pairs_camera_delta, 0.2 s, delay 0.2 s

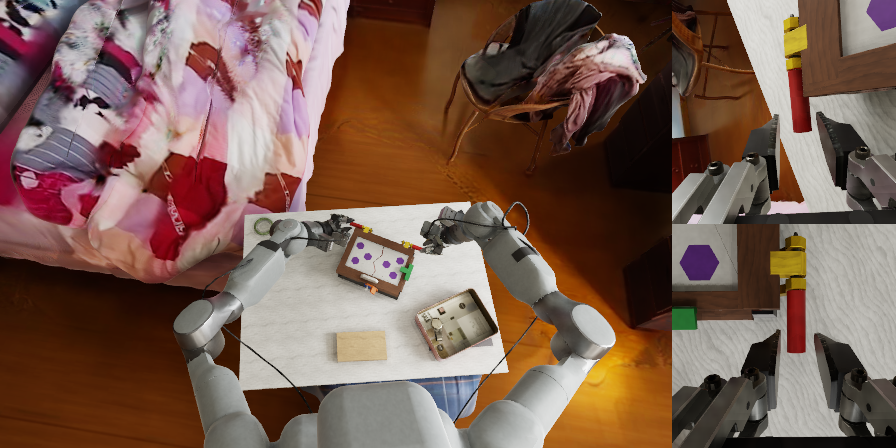R 281 77 1398, -31 29 91, 39 -83 40, 26. L 49 -1 1445, 58 -14 81, -27 90 35, 25. Camera 1391, -1 -44 -90

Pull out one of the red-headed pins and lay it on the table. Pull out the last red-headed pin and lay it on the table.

R: position x=-2 y=+3 z=+9 rotation rx=-0.1 ry=+0.3 rz=-0.2 grip=+1 | L: position x=+6 y=+0 z=+9 rotation rx=-0.1 ry=+0.1 rz=+0.2 grip=+1
